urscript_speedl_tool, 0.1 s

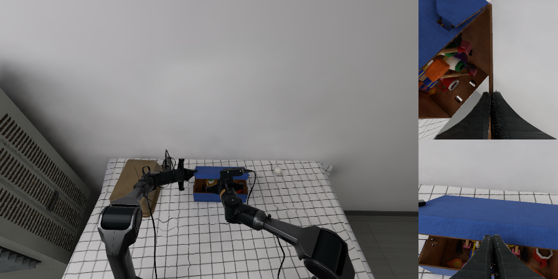R 56 717 446, -10 56 82, 99 1 11, 0. L -69 773 523, 77 42 48, 1 -77 64, 3. Camera 936, 0 73 69, 100 0 0

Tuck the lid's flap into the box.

speedl(in_tool([0.000, 0.000, 0.000, 0.00, 0.00, 0.00]), a=5) # right
rq_move(255) # right
speedl(in_tool([0.000, 0.000, 0.000, 0.00, 0.00, 0.00]), a=5) # left
rq_move(255) # left
